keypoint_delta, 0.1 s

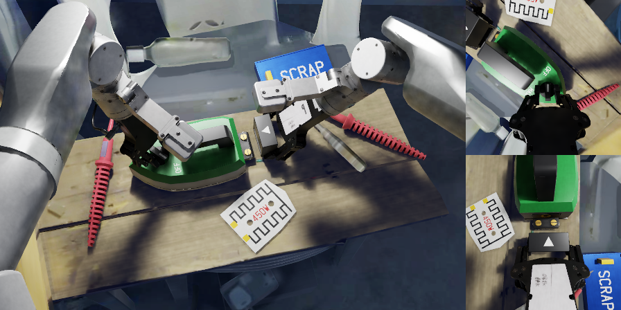R 61 1036 391, -62 76 -16, -25 0 97, 56. L -118 983 346, 27 94 -20, -58 0 -81, 27. Camera 1119, 0 95 33, 100 0 0

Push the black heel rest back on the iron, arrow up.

R500500500490500540510500460 L497490501496500496502500504
